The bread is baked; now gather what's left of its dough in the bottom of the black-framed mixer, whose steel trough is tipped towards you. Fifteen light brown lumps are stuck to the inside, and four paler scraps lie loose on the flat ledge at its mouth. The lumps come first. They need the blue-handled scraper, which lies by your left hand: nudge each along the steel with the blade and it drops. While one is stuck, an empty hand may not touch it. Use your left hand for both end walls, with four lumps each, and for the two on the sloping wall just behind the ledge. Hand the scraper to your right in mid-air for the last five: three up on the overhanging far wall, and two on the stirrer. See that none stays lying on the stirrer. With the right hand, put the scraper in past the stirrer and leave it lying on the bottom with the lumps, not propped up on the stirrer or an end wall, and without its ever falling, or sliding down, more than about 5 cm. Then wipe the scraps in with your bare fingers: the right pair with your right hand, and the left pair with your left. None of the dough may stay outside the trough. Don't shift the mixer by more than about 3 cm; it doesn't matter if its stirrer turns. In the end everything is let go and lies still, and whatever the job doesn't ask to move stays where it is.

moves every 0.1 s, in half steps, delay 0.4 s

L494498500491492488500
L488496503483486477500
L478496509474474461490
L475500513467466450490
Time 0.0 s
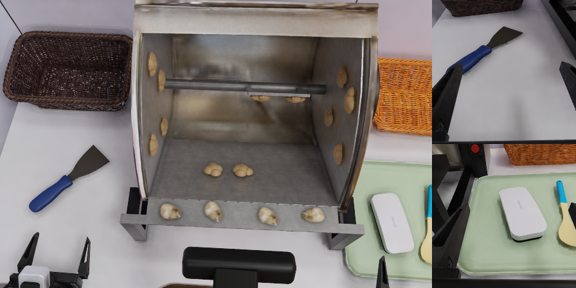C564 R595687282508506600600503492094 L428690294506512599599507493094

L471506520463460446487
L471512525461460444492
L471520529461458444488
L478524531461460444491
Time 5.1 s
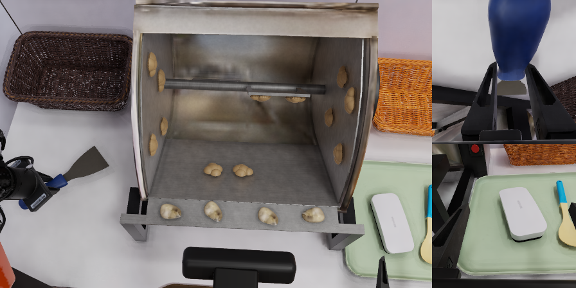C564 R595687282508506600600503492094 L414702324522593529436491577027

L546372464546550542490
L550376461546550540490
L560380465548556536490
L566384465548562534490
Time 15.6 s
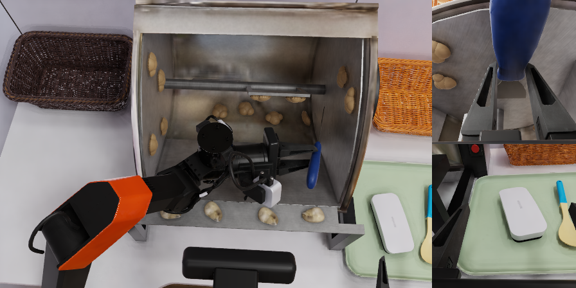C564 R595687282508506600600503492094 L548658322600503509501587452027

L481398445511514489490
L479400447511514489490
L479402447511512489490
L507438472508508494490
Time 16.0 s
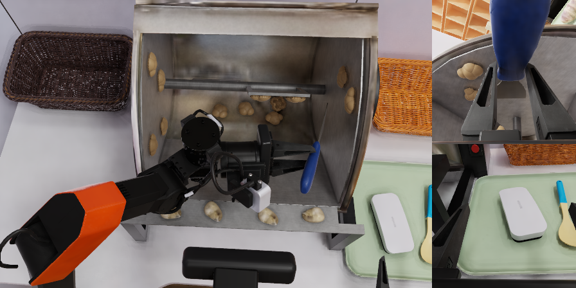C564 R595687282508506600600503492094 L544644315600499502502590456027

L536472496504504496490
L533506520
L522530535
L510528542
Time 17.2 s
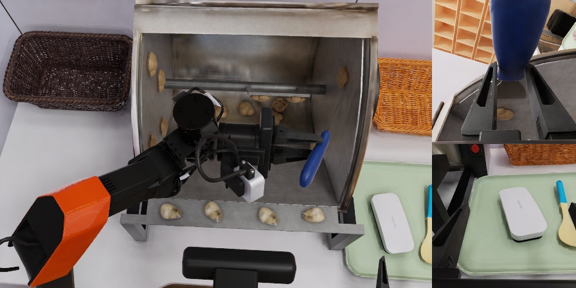C564 R595687282508506600600503492094 L543630314600495492502592462027

L526532535496498504490
L512528539496496504490
L506520542
L477512529
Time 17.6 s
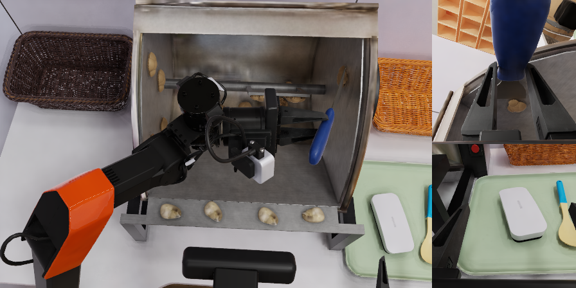C564 R595687282508506600600503492094 L546627321600494498505592461027

L451512519
L447504489498490504490
L452488466502482506490
L441486435507474510490
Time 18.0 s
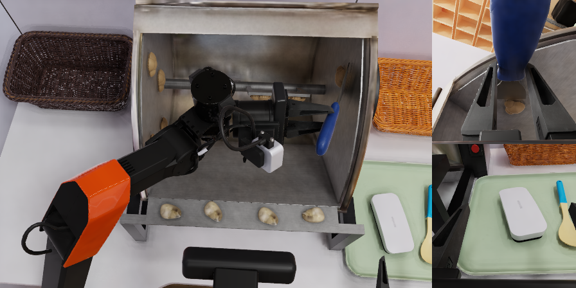C564 R595687282508506600600503492094 L549631327600496498503592460027

L428494418507466514490
L409502412507462516490
L402504417509460514490
L396508423509460512490
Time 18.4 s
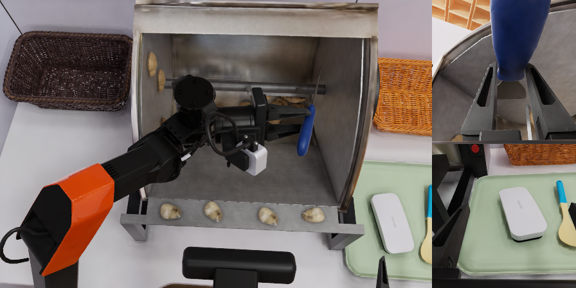C564 R595687282508506600600503492094 L541637328599503510502591459027

L398514427507462512490
L398508427505462512490
L400502425503460510490
L406496425502462506490
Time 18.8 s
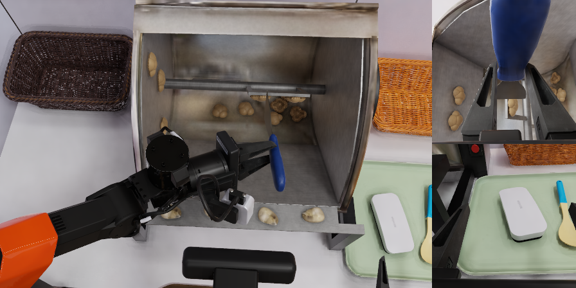C564 R595687282508506600600503492094 L525644316590516541500593463026

L414498428502468506490
L435500443500478506490
L456502456500486504490
L479498477500494500490
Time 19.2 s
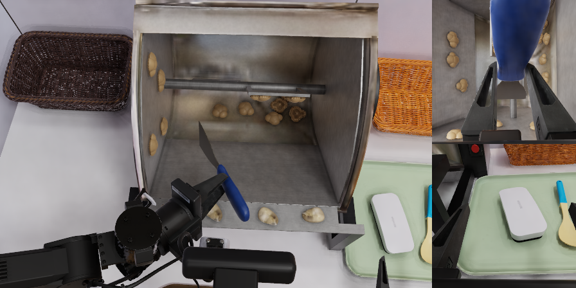C564 R595687282508506600600503492094 L506649306568525569501594466026

L495496488
L498496498
L498496498
hold
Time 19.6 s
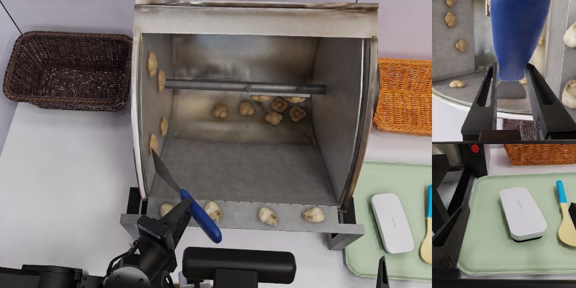C564 R595687282508506600600503492094 L493650297553527580502594467026

hold
hold
hold
hold
hold
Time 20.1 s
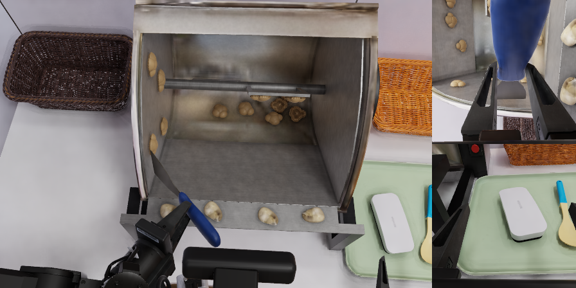C564 R595687282508506600600503492094 L493650296554527580502594467026

L508510498506502502490
L516522495512502505490
L490524507508502508490
L463520518
L468508536500496500490
L484502545498494496490
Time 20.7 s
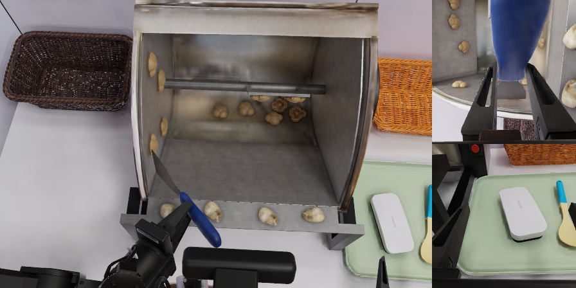C564 R595687282508506600600503492094 L494649296555525580503595468026

L496506546498494500490
L498512548500492502490
L526510531500494502490
L549510514500496504490
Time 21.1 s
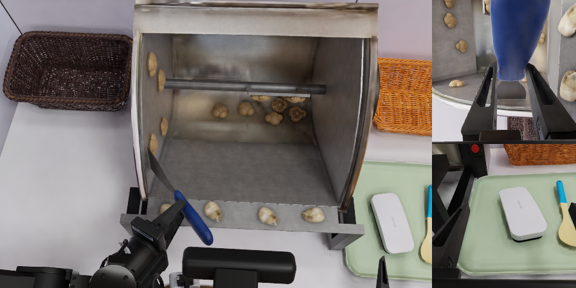C564 R595687282508506600600503492094 L491653299556524579500596471026

L549522520492500504490
L536536534484502505490
L515548567472492509490
L506554588463482514490
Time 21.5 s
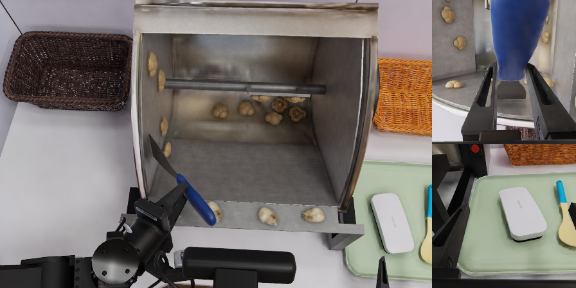C564 R595687282508506600600503492094 L493653306554524581502595470026

L502546580469480514490
L503540564479486513490
L482534545488492509490
L458526536496496504490
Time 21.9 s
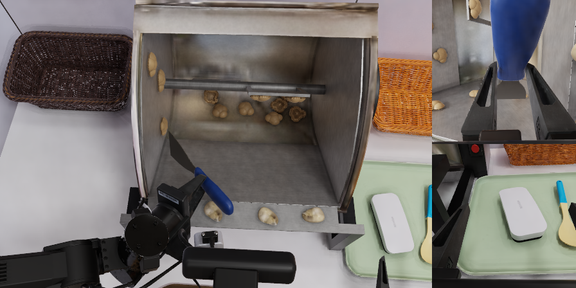C564 R595687282508506600600503492094 L499659312553537576500590456026

L466522536498496504490
L484514539498494500490
L500516542496496500490
L502524546494496504490
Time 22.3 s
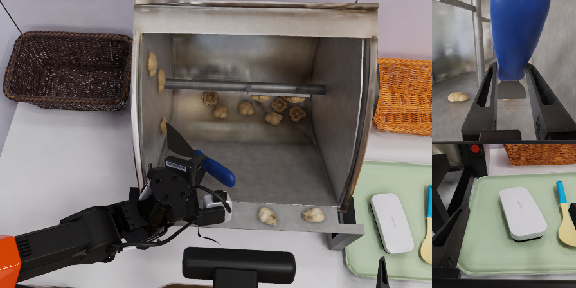C564 R595687282508506600600503492094 L497666323545550574498583444026

L526520531496496504490
L551514513
L540466502512502501490
L516422501526506501490
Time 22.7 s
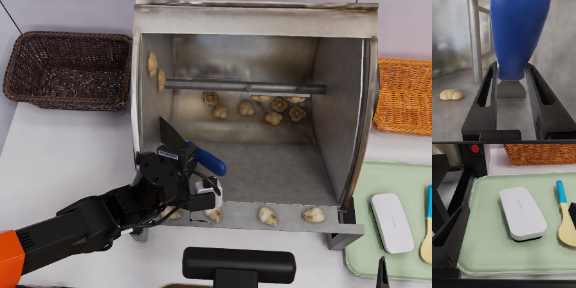C564 R595687282508506600600503492094 L494668329544552573499582442026

L496386502534504496490
L492372500536504492490
L472420507522502493490
L453472518508500494490
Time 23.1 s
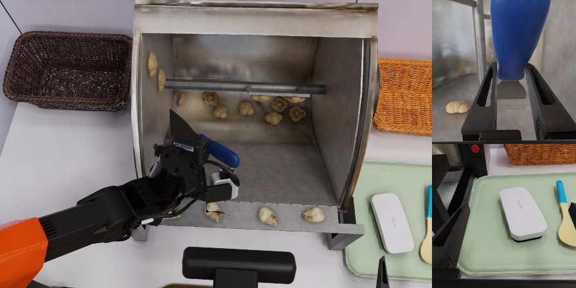C564 R595687282508506600600503492094 L500666332542550576498584446026

L462506532
L482512541500494502490
L498516544
L502520548
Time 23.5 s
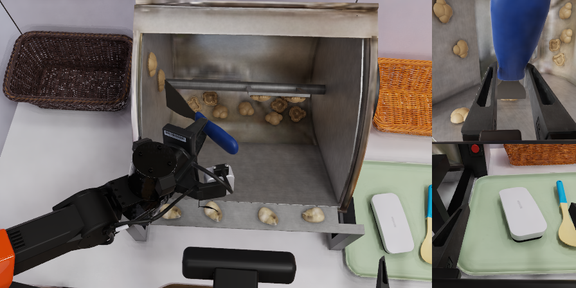C564 R595687282508506600600503492094 L498648333547534582499592462026

R488482507493492512500 L526518531
R477464513485484523500 L551512513
R457436524474474537489 L539476478504502500490
R444422533464468546489 L515448449508506500490
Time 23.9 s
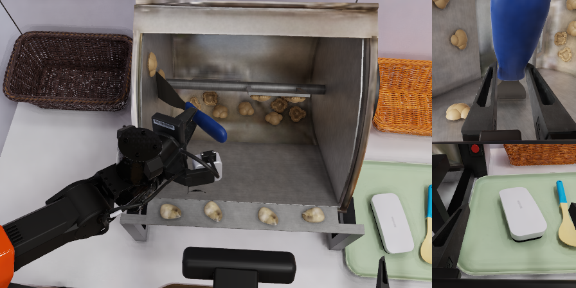C564 R595687282508506600600503492094 L495649339546534582500593462026

R436412539460468548487 L495420434512506497490
R426414544460466548492 L486402431516506493490
R426416544460474546490 L486404431516508493490
R418418542462476544493 L486408429514508495490
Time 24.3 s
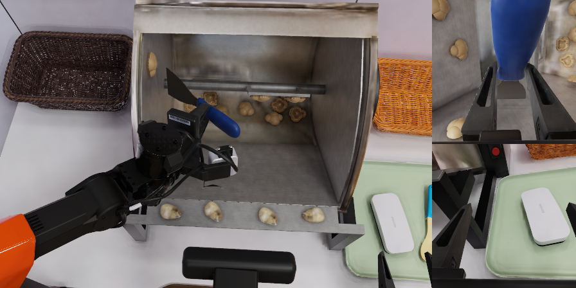C564 R589679284493517598597524503087 L500648340544534583499593463026

R402420537466474540490 L470444465508506496490
R400424533466476538493 L454478500504504496490
R404426533466482536490 L460500532
R404426533468486536493 L480504541
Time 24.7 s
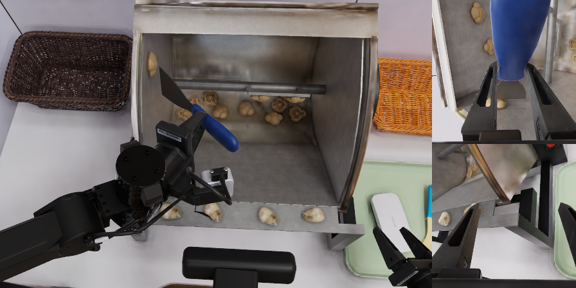C564 R575661291465532588580559510072 L498633327547526584499596471026

R397428529470486536492 L496508544
R397430527470488534495 L500514546
R395432525470488532500 L526514531
R395430527470488532500 L549512516
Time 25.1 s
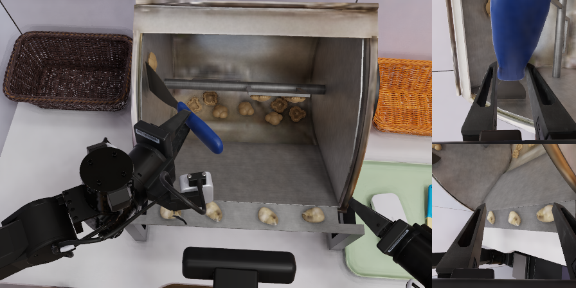C564 R557645297443537574557582503060 L493628326551523583501596473026

R395432525470490534500 L532498490498510500490
R393434525470492534500 L502488470494522498490
R395436523472490531500 L480448465488518491490
R397440525474492531500 L478408465481514483490
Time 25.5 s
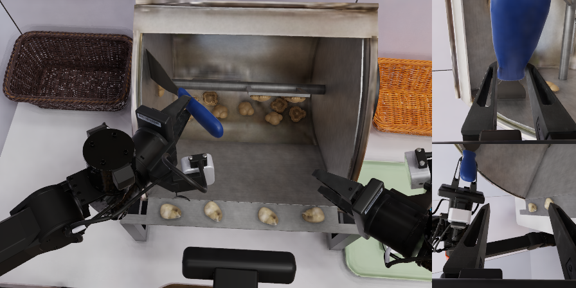C564 R538629301429534561534593488054 L494628332549522584502597474026

R419456520479494523500 L488414471485514485490
R437472515485494517500 L499442480490512491490
R464488510490496508500 L506484496492506498490
R484500505 L508502506
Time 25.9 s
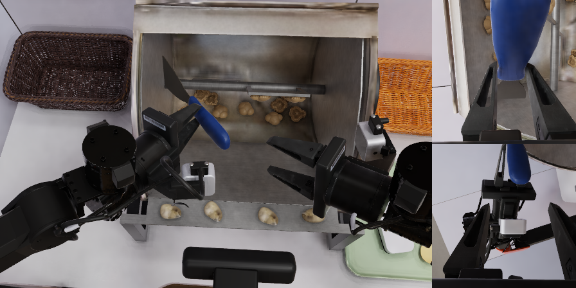C564 R519614305418525551510595469054 L497624326560528575500594465026

R496502500 L506508508
L504506506
L502506506
L502504506
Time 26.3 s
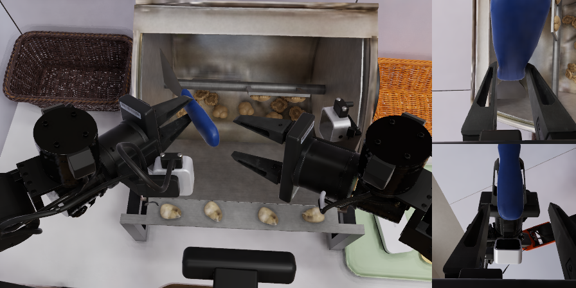C564 R509608307414520547501592461054 L495613321568527568504591460026

L502504504
hold
hold
hold
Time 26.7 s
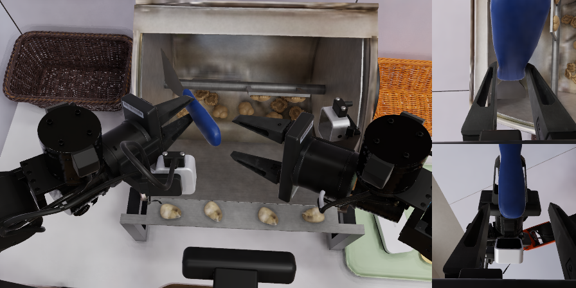C564 R509608307414521547501592461054 L496613322568528568504591459026

R478498509502500500500
R459494516504500502500
R453504522
R457512524
R471510520
R479506513
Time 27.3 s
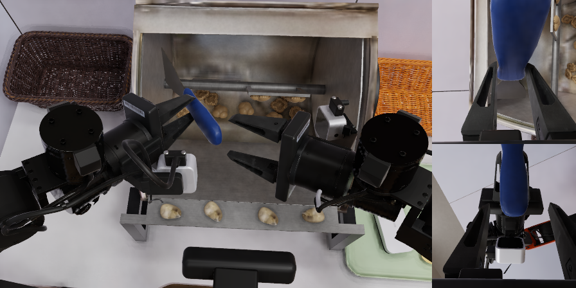C564 R506608307413520546500592461054 L496613322567528568504591459026

R490500508502502500460
R496498504502502502460
R500498502500500502460
R502498500500500500469
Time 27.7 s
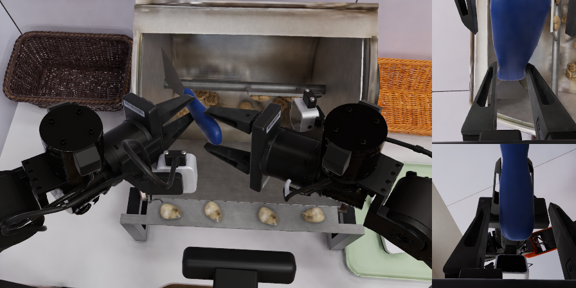C564 R499609311413520546501592461054 L496613322567528568504591459026

R502496500500500500469
R502498500500500500469
hold
hold
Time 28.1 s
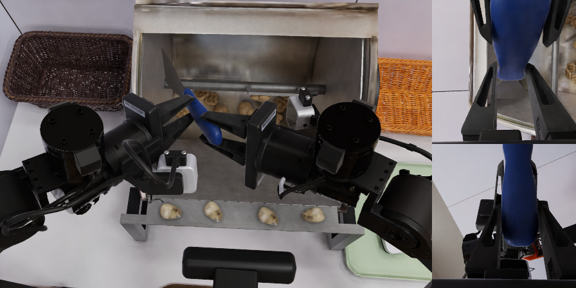C564 R498609312414519546500593462031 L496614322567528568504591459026

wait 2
L500500498500500500528
L498498498500500500528
L498498498500500500523
L496500498500500502505
L483496483
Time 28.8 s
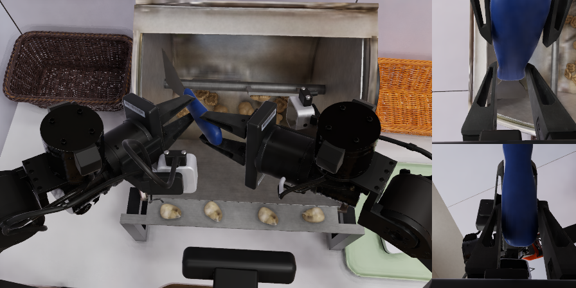C564 R498609312414520546501592462031 L496613322567528568504591459029

L470490469
L460482458
L453474450
R514512501511502487490 L456480454498500496500
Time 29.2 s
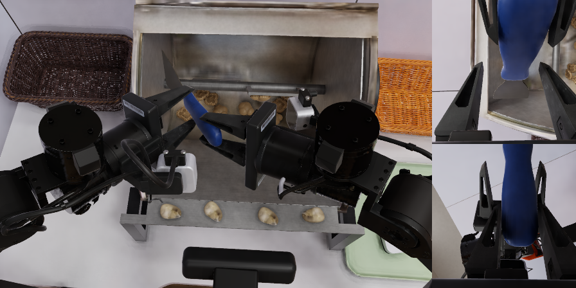C564 R498610311414520546501592461031 L496613322567528569504591459053

R528524503519502475490 L462488460496498494500
R550538503528502459490 L468522466477486487491
R566546507535502448490 L472550465461478480491
R579544508537504444490 L472580461451472476482
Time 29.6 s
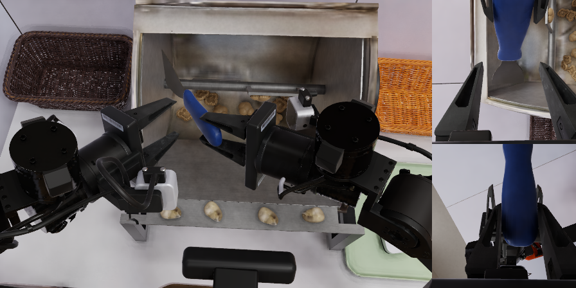C564 R498610312414520546502593463031 L489611315566529569503591459053

R581542510537504442490 L468590458445466473486
R581538514535504440490 L463596452443466473481
R581536518535504440490 L463596452444466471487
R581528520533504440490 L464596454445464473485
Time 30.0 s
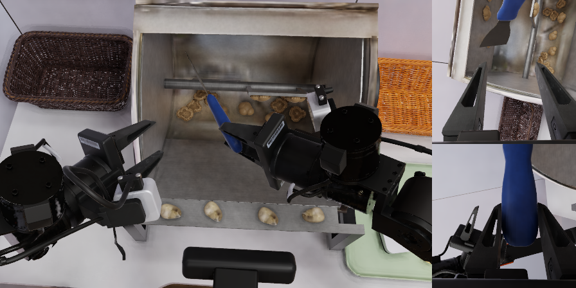C564 R508618313423535553532593484031 L484617310560535572522579443042

R585524520529504438490 L463598452445462473491
R581518522525504441490 L466592454447462475500
R579512522523504445490 L468588456451466478500
R561506517518504457490 L472566465463474484500
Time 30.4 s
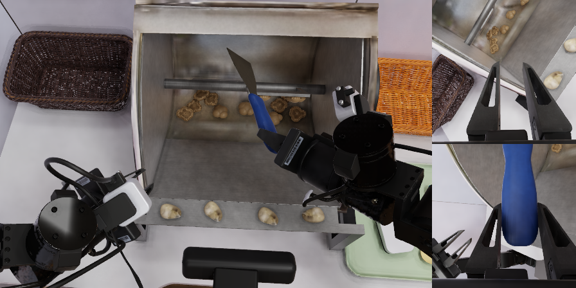C564 R523627317443549566570571507031 L478636302551552569556540428019

R547504510512504469490 L477550473473482487500
R524502503505502484490 L487524485486492493500
R512500499 L492508494
R506498500 L496500498
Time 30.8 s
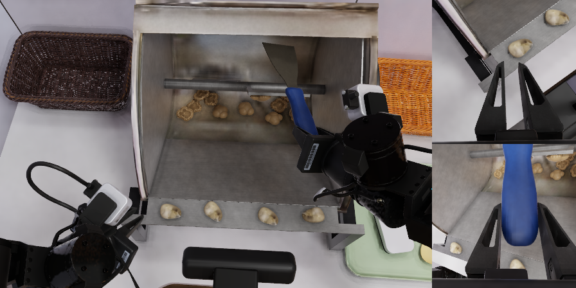C564 R537630322464555575591538516031 L473652294545566561579503439013

R504498500
R504498500
hold
hold
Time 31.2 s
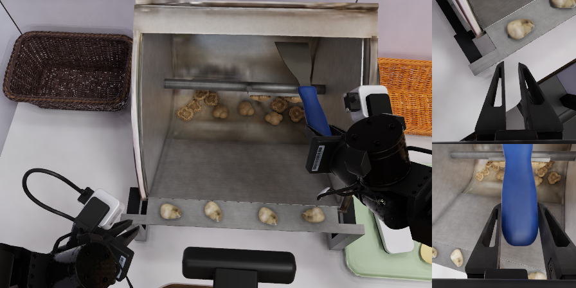C564 R542631323473556578596525516031 L470659291543571556583492445013

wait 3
R500494508502500506490
R499488518503502510490
R498482536502502508490
R495484550
R486506549
R480528541
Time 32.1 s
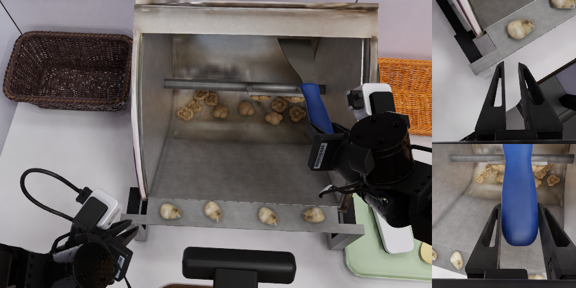C564 R543630324473555579596525515031 L470659291544570556583492445013

R482534533
R486534531498500498490
R488538499
R490542470
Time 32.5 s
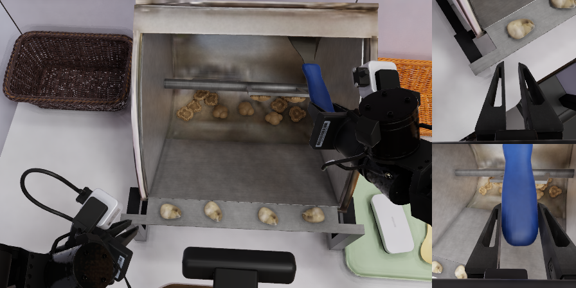C564 R543627331472552580595528515032 L470659291544570556583492445013

R474514459500498502490
R456478464504498506490
R438462471506496508490
R435470475504496506490
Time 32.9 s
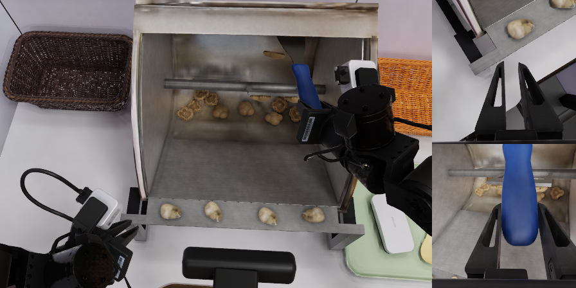C564 R541635334473554580595527514032 L470659291544570556583492445013

R452482508
R474486541
R486504545
R482520533
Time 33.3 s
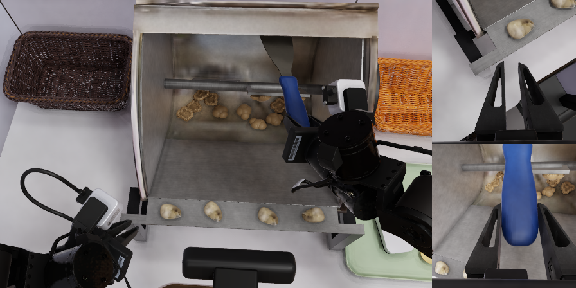C564 R533631327471550581594529516032 L470659291544570556583492445013

R483526523498500498490
R487524521
R487524519498500498490
R487524519
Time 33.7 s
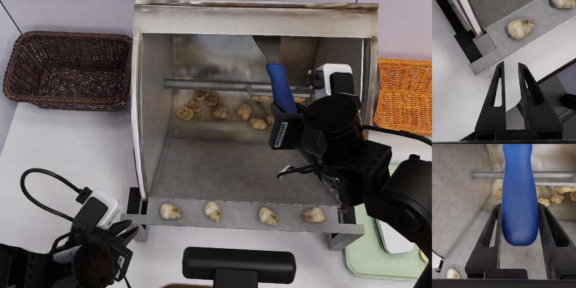C564 R529628332470549582594530516032 L470659291544570556583492445013

R488534495
R491542472
R487526475495486510490
R478500497493476522490
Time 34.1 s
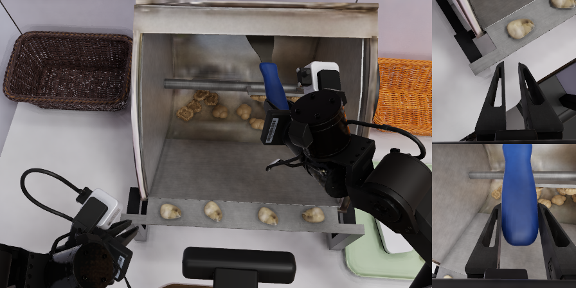C564 R527632335470550581594529516031 L470659291544570556583492445013

R479488517495476528490
R475494517495474526490
R484492533497486514490
R490484549
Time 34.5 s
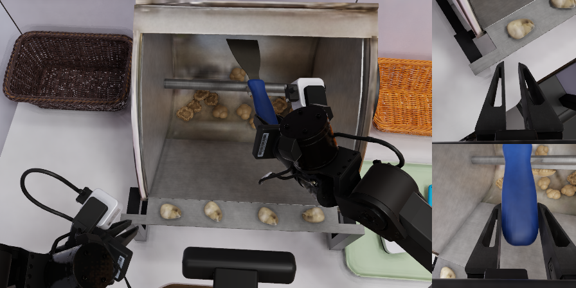C564 R523639333463552577592534521031 L470659291544570556583492445013

R484494543
R479518529
R479524521
R481524519
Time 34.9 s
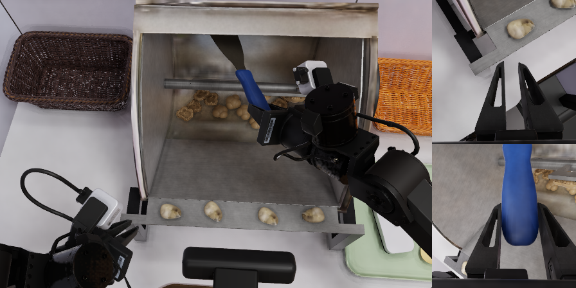C564 R520636337447547570583547531031 L470659291544570556583492445013

R481524517
R479522519
R482532497
R488542471
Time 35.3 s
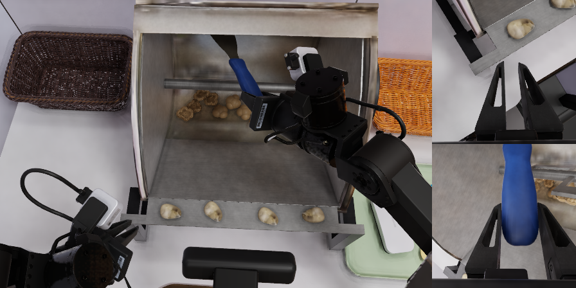C564 R518637342446547570583547531031 L470659291544570556583492445013

R506526452498500498490
R521500449498500496490
R537484436500502496490
R544486422498504494490
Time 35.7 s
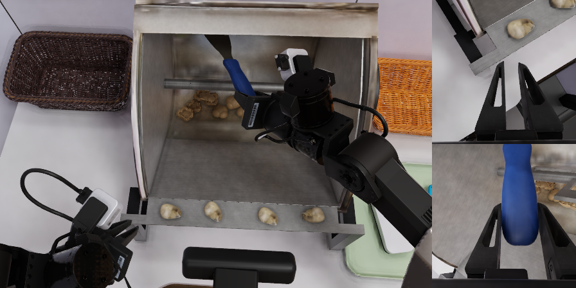C564 R515643344447547571583546531031 L470659291544570556583492445013

R551490407498504492490
R553492405498504492490
R555494403498504494490
R555500405498504492490
